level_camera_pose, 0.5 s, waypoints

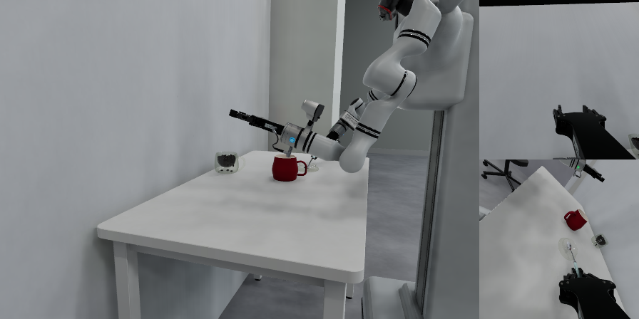R 321 260 1452, -68 62 -39, -73 -64 26, 10. L -2 58 971, -89 -30 35, 33 12 94, 62. Camera 307, 0 19 98, 100 0 0
R580565613432562461427436526010 L500514493411470535533512594062

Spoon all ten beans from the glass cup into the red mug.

R579567611431561460428436527000
